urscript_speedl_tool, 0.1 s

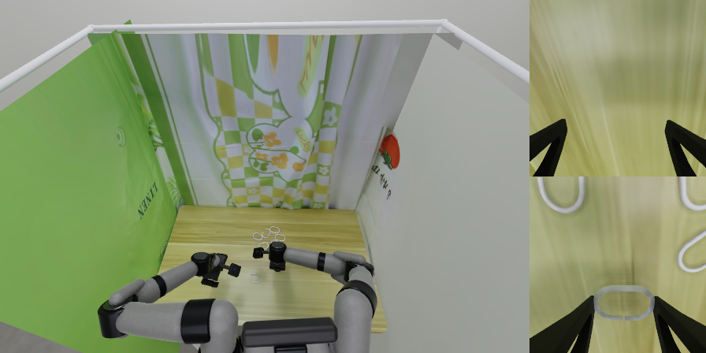R 37 1107 521, 0 100 0, 13 0 99, 53. L -225 1068 457, 0 100 0, -21 0 -98, 88. Camera 1160, -1 72 70, 100 2 0

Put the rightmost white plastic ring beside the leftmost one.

speedl(in_tool([0.021, -0.070, 0.080, 0.00, 0.00, 0.00]), a=5) # right
rq_move(135) # right
speedl(in_tool([0.000, 0.000, 0.000, 0.00, 0.00, 0.00]), a=5) # left
rq_move(1) # left
